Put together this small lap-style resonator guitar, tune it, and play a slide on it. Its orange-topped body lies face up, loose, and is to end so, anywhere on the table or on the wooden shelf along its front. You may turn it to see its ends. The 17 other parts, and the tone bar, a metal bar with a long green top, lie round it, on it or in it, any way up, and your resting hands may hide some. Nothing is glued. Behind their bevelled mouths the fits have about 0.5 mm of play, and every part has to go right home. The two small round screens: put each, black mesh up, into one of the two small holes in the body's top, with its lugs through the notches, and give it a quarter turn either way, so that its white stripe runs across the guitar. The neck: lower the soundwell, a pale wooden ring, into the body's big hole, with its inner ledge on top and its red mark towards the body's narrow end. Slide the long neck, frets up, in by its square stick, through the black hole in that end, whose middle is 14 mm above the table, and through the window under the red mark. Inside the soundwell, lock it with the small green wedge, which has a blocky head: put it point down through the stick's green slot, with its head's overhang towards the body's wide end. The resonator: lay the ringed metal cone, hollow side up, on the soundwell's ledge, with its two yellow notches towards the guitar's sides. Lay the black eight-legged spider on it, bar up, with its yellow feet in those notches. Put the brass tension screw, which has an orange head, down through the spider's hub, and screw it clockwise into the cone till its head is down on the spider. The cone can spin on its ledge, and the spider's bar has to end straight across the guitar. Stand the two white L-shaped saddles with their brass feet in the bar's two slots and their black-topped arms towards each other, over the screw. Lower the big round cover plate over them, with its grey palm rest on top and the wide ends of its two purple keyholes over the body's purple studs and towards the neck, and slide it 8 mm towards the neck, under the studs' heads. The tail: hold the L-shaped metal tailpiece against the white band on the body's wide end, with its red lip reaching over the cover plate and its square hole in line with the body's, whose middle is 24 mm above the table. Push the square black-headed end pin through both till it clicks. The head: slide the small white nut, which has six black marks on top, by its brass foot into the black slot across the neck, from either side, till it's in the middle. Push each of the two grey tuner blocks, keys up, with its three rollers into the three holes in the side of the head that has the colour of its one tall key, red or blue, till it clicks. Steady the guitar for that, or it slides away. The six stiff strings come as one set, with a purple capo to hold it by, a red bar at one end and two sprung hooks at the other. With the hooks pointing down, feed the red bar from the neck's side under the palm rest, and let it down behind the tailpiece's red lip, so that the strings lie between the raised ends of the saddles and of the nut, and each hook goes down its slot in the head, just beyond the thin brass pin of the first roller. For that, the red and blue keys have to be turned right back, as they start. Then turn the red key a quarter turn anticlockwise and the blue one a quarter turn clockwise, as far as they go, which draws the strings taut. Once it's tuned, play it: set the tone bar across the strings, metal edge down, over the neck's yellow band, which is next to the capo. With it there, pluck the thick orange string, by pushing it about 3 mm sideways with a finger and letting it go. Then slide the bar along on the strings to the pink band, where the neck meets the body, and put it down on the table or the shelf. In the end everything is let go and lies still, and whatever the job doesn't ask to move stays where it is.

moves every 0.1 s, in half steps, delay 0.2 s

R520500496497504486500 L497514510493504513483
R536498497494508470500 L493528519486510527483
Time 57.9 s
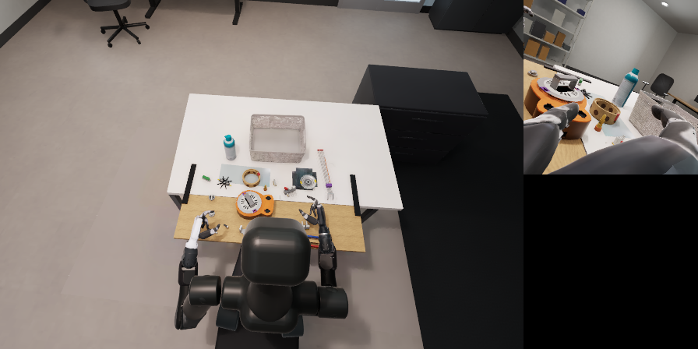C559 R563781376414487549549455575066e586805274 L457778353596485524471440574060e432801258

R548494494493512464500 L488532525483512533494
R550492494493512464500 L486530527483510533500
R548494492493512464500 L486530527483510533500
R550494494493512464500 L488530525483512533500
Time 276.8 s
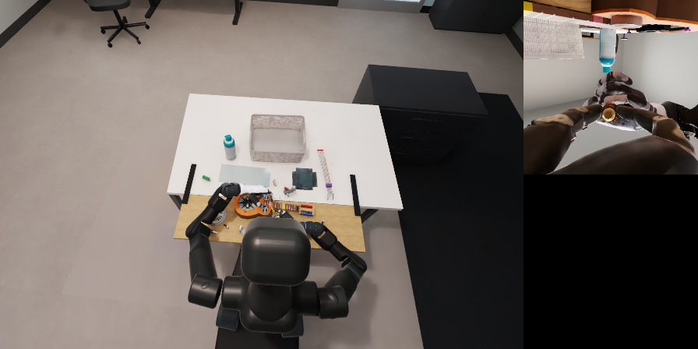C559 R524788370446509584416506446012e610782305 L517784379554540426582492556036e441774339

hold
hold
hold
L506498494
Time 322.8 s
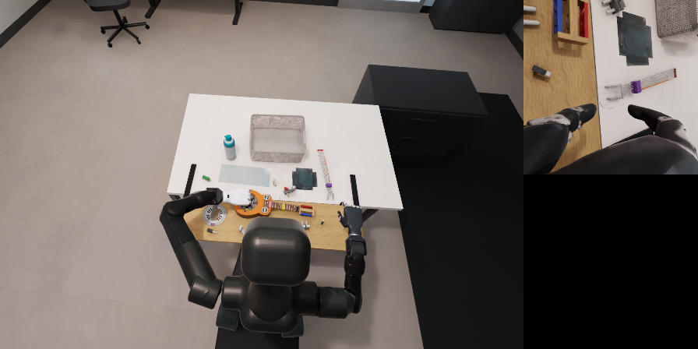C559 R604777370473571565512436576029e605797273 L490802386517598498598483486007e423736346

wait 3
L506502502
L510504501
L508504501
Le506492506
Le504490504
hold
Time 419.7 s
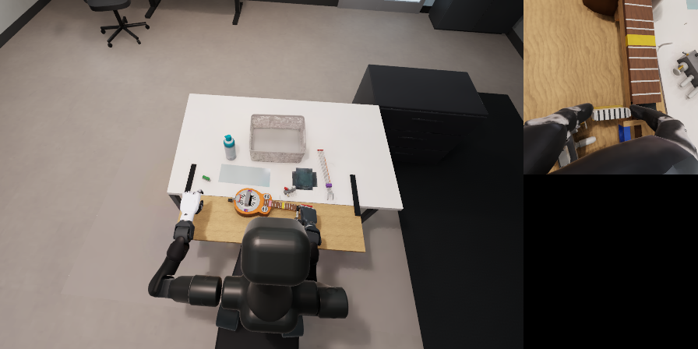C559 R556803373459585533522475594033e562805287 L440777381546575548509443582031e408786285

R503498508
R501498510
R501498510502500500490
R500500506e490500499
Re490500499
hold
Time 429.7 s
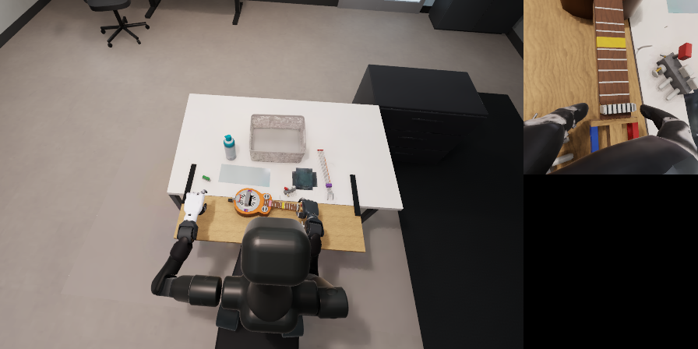C559 R558797381453582532519474595048e566802295 L447780380545578543512447584053e412790288

R526518470493488517500 L585508503494510494500
R528520472495492516500 L585508503494512496500
R526524470493492517500 L583508503496512496500e573532532
R520520478495496510500 L556504504498508498500e572532518
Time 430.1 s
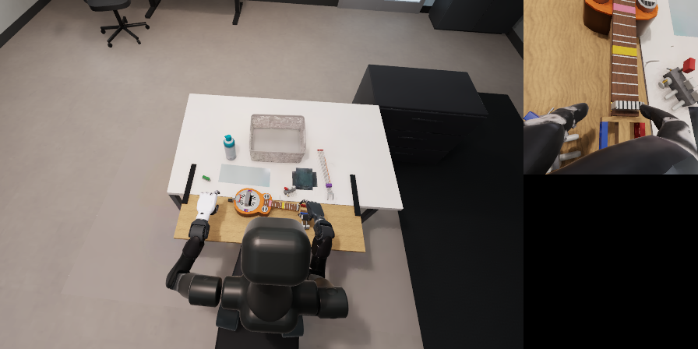C559 R561798376439575525513479597048e572803293 L462783381548580536516451586053e424796294

R522516478495498510500e546502470 L558506503496506496500
R520512470495494518500e553502464 L565508505494506496500
R531518463493494517500 L579510504494510496500e580522524
R526516476495498510500 L556508504496508498500e577522512
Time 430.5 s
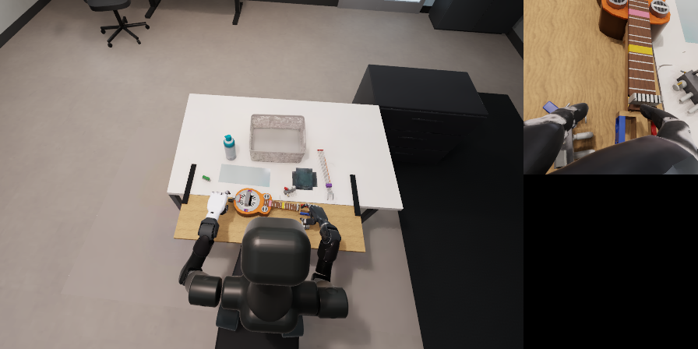C559 R563800371429568519509482598048e578804288 L474784381550581531520454586053e436801298

R526516478495500512500 L558506501496506496500
R524512472495498518500e543498460 L562510503494506496500
R532518467494500521500e550496452 L578512502492510497500
R530522474493500511500 L556508502494508498500e577510506
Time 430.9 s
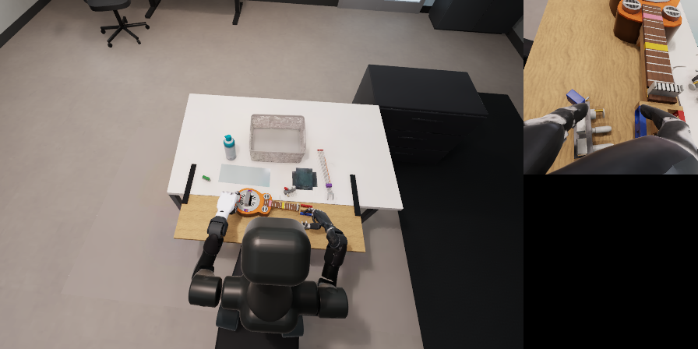C559 R566802366420558516509485598048e584804282 L485787381552581526524457587053e448804301

R515526483494500504500 L558506501496508498500e584510501
R501526488498500506500 L566510503494506496500
R495530486499500508500e506502471 L578514502492510497500
R495524488496500506500e512500477 L558508501494508498500
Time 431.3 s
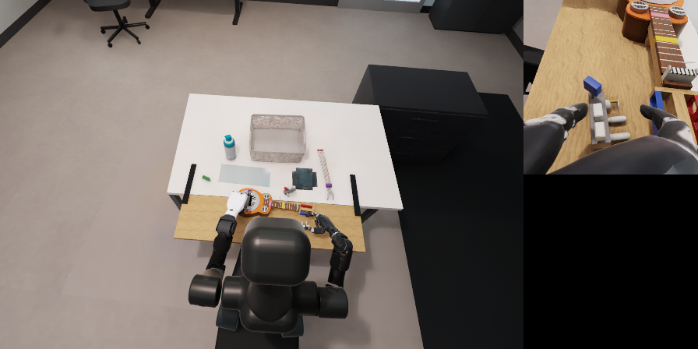C559 R570806362417553514510488599048e588804277 L497789381554582520528461588053e460805302

R495516490 L556508502496506500500e554496504
R502502498 L566510501494508500500e560496503
L582514499492510497500
L558506501496508498500
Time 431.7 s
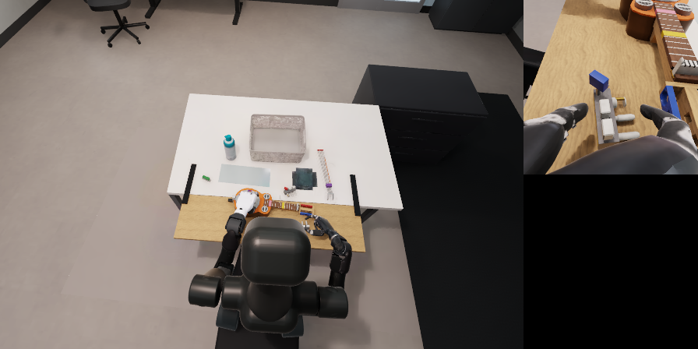C559 R569809361415551514510490599048e589804274 L508792382554583513532465588053e470805303

L556506502496508498500
L564508503494508498500
Re512496495 L576512502492510499500
Re512496495 L558504501496508498500
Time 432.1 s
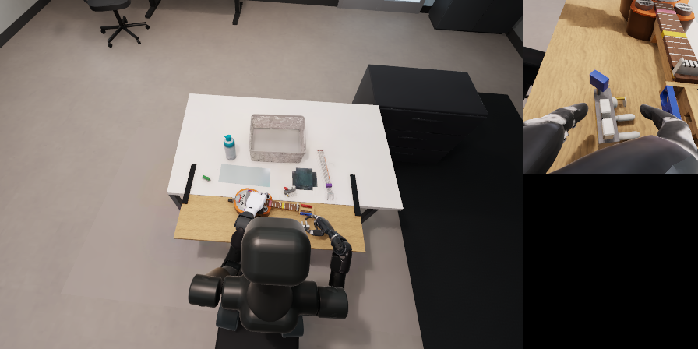C559 R569809361415551514510490599048e590804274 L520795382555583506537469588053e478803305

R504504498 L556506502496506500500
L564510503496506500500
L576512500494510498500e529484518
L554504500496508498500e515488517
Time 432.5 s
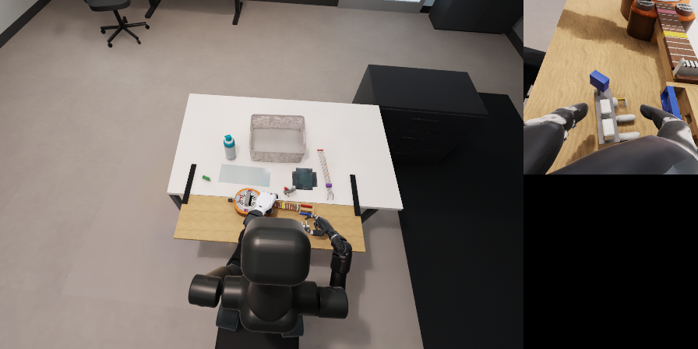C559 R569809361415551514510490599048e591803273 L531797382555583501541472587053e484801307

L546504502496506500500
L546504504496504500500
L548506500496506498500
L542502501498506498500
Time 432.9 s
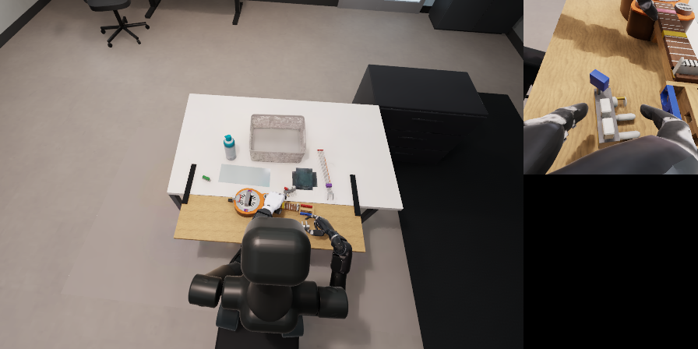C559 R569809361415551514510490599048e591803273 L541799382555583495544476586053e488799309

L524502500
L518504501
L516508501
L516512499498502500500
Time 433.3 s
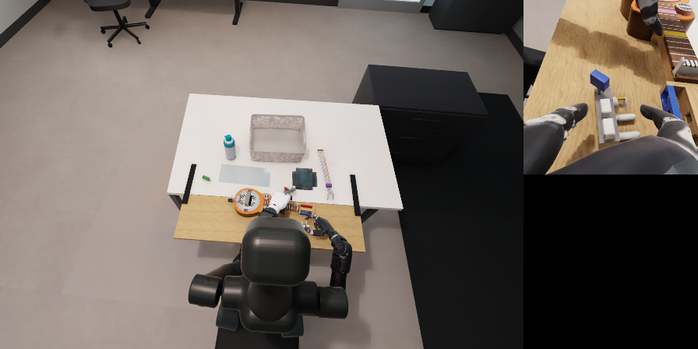C559 R569809361415551514510490599048e591803273 L547800383556583493546476585053e491798309

L514510497e496498506
L512510499
L514508499
L510512501
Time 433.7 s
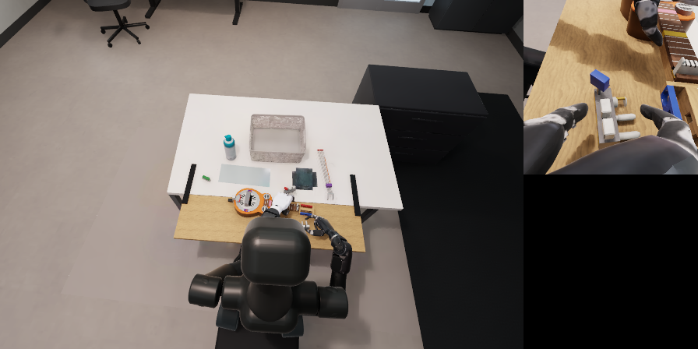C559 R569809361415551514510490599048e591803273 L550802382556583492547477585053e492797309

L506506500
hold
hold
hold
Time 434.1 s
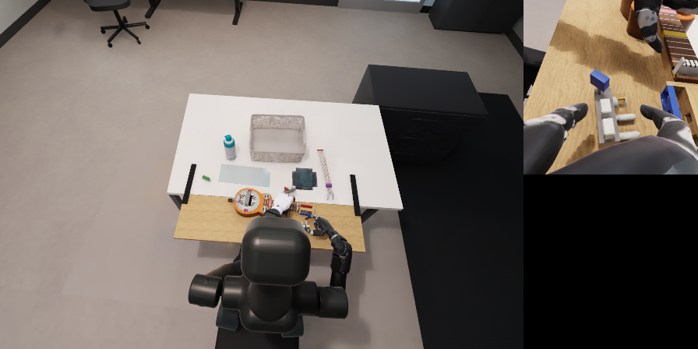C559 R569809361415551514510490599048e591803273 L550803382555583492547477585053e492797310

R494504498500500500474 L506506500498500500500
R490510497500500500474 L508512497
R488512495500500502490 L506512498
R490512497 L506512498
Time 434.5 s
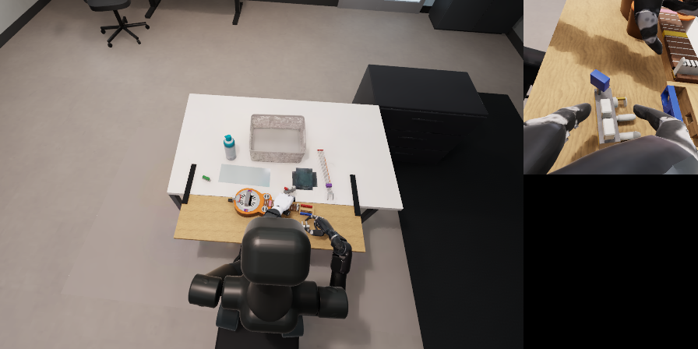C559 R569809361415551514510490599026e590804273 L551804382555583492547477585053e492797309

R488512497 L508514497
R490510499 L506512498
R490508499 L504510498
R492508501 L502508500
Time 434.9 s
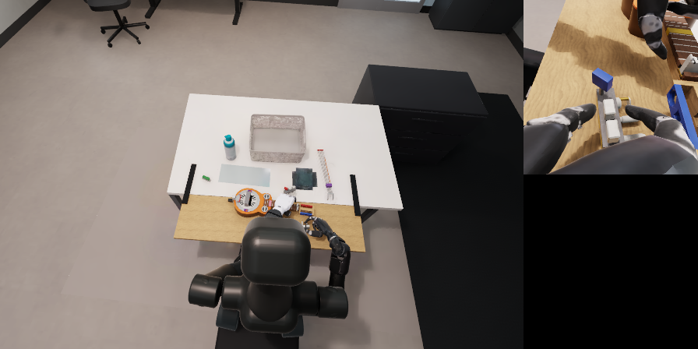C559 R567811360415550514511490599026e589804272 L552806382555583492547477585053e493797309

R494506500 L502506498
R496504500 L502504498
hold
hold
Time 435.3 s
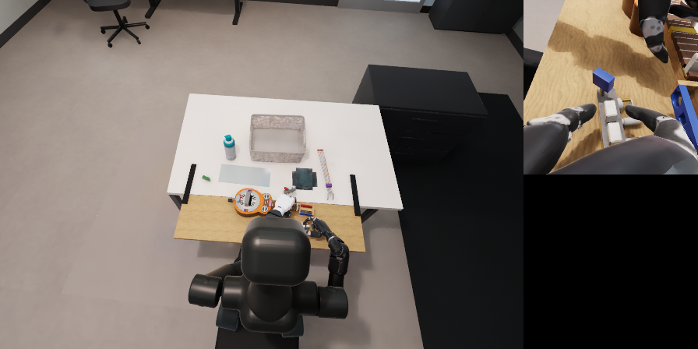C559 R566812360415550514511490599026e588804271 L553807382555583492547477585053e493797309

hold
hold
hold
R500500500500500500476 L500502500498500500465
R500500500500500500476 L500500500500500500465
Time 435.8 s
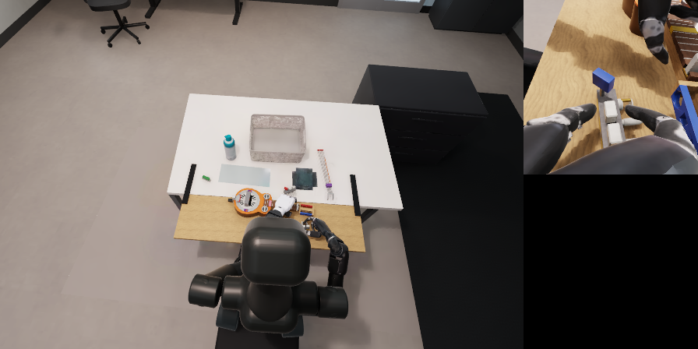C559 R566812360415550514510490599026e588804271 L553807382555583492547477585053e493797309

R500500500500500500495 L498500500500500500487
R500500500500500500495 L498500500500500500489
R500500500500500500495 L500500500500500500489
L500500500500502500489
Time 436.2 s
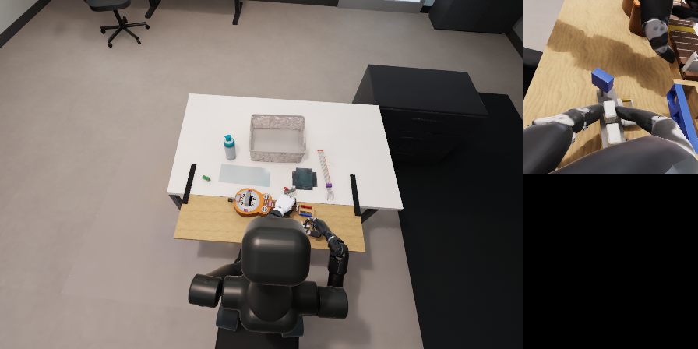C559 R566812360415550514510490599010e588804272 L553807382556583492547477585036e493797309

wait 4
R500476500
R502454502500502498495
R504428504504506498495
R504414506504510498495
R507432507504520498495
R507452507504526498495
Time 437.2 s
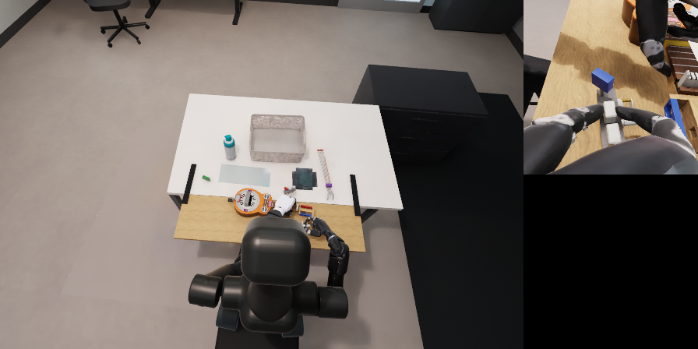C559 R565803359415551516514493599010e588804273 L553807382556583491547477585036e493797309

R500490502500520502495
R494512502500510504495e444514496
R496524502500506502495e442514497
R494520500500506506495
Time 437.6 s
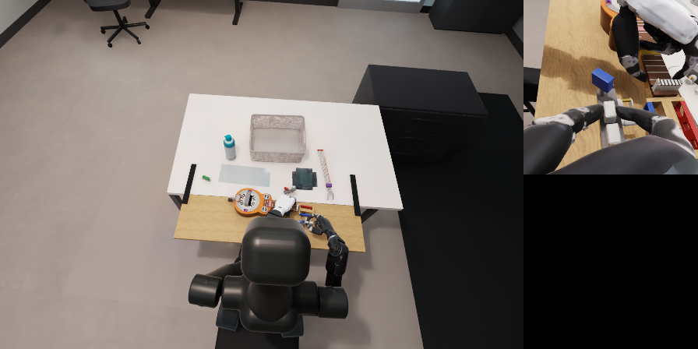C559 R567799360420553528527491596010e585805274 L553807382556583491547477585036e493797309

R496514500500504504495
R502510506
R503508510500504500495e475502510
R503506512e471502514
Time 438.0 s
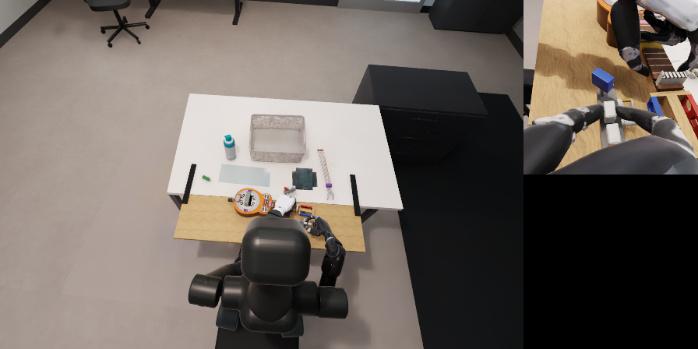C559 R566803361419551530530492595010e578807274 L553807382556583491547477585036e493797309

R497504514
R499500512
R502496506
R502494504
